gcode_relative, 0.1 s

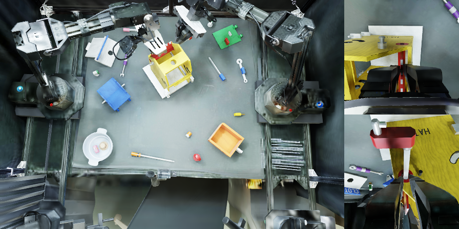R 207 -32 159, -40 34 -85, -81 -57 15, 7. L 150 53 179, -13 -6 -99, 82 56 -14, 3. Camera -267 -11 1064, 19 0 -98, 2 -100 1

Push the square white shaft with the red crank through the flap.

T1 G91 G1 X18.1 Y-3.0 Z5.3 A1.4 B-6.2 C-0.4 S0.0
T2 G91 G1 X0.0 Y0.0 Z0.0 A0.0 B0.0 C0.0 S0.0
